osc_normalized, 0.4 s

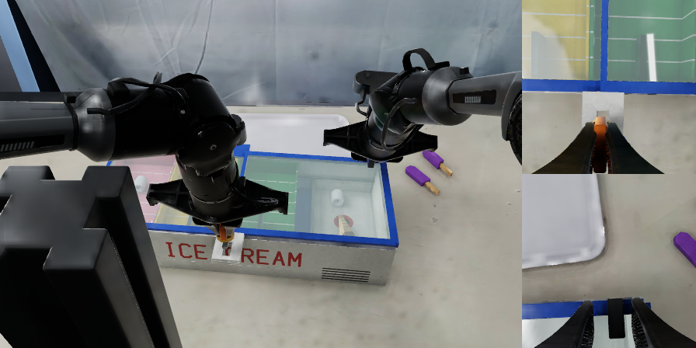R 435 -209 115, 56 -4 -83, -7 -100 0, 25. L 250 12 143, 30 -3 -96, -7 -100 1, 8. Camera -157 -48 592, 75 2 -66, 3 -100 0

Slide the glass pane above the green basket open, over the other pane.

[0.022, 0.327, 0.000, 0.000, 0.000, 0.000, 0.52, 0.019, 0.339, 0.028, 0.000, 0.000, 0.000, 1.00]
